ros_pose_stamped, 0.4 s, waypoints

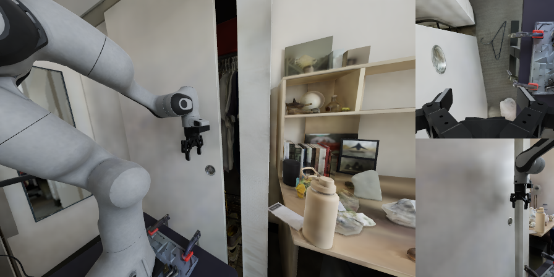R 341 -26 301, 3 2 -100, -100 1 -3, 85. Camera -133 -413 494, 84 52 -17, 52 -85 -7
pose: {position: {x: 0.3406, y: -0.0256, z: 0.3012}, orientation: {x: -0.703, y: 0.711, z: -0.003, w: 0.018}}
gripper: {position: 0.0850}

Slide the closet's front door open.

pose: {position: {x: 0.3775, y: -0.1436, z: 0.2912}, orientation: {x: -0.737, y: 0.667, z: -0.072, w: 0.085}}
